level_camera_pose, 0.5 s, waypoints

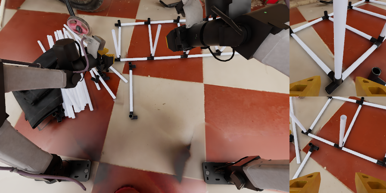R 100 322 347, -40 67 63, 88 9 47, 39. L -171 462 410, 62 35 70, 74 2 -67, 39. Camera 558, -2 92 39, 100 2 0
R525581337460567563588509547039 L457616353562535570574502433039

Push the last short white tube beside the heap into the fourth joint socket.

R525581337460567563588510546041 L454605345564531571573505432040
